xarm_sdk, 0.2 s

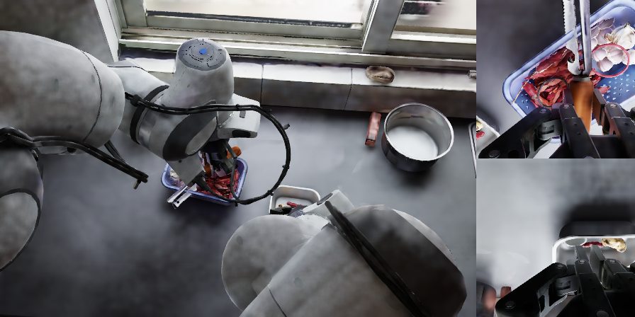R 407 -127 39, 58 -4 -81, 7 100 0, 11. L 478 57 70, 0 0 -100, 72 69 0, 24. Camera 3 -32 966, 48 4 -87, 8 -100 0
right.set_servo_cartesian([406.7, -127.1, 38.5, 179.8, 35.9, 175.9])
right.set_gripper_position(108)
left.set_servo_cartesian([478.1, 57.3, 69.9, 180.0, -0.1, 133.5])
left.set_gripper_position(235)

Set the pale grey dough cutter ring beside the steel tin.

right.set_servo_cartesian([407.4, -127.4, 38.8, 179.9, 36.1, 176.0])
left.set_servo_cartesian([475.3, 58.0, 67.9, 179.9, -0.1, 133.9])
left.set_gripper_position(0)
